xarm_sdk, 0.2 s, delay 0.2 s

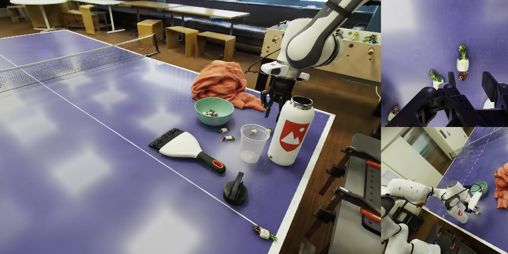R 475 -161 75, -1 12 -99, -100 8 2, 40. Camera 328 588 506, 48 -65 -58, -79 -61 2
arm.set_servo_cartesian([475.5, -161.0, 74.6, 178.9, 6.7, -94.6])
arm.set_gripper_position(392)

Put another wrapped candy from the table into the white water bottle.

arm.set_servo_cartesian([473.6, -155.6, 29.1, 179.3, 7.0, -94.6])
arm.set_gripper_position(397)
